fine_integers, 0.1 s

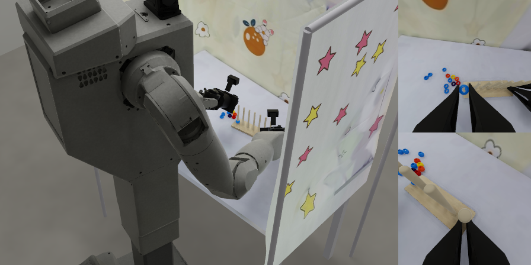R 617 111 29, 38 64 -67, 86 -52 -1, 7. L 538 260 135, 76 28 -59, 35 -94 0, 18. Base. Camera -471 -1095 1563, 38 62 -69, 85 -53 0
61690,11053,2866,-22197,-12482,-9881,737,53796,25971,13495,-26243,-4744,-13325,1768,0,0,0

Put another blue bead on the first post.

61492,11048,2679,-22256,-12506,-9740,288,53839,25995,13485,-26240,-4735,-13341,1534,-20,15,0
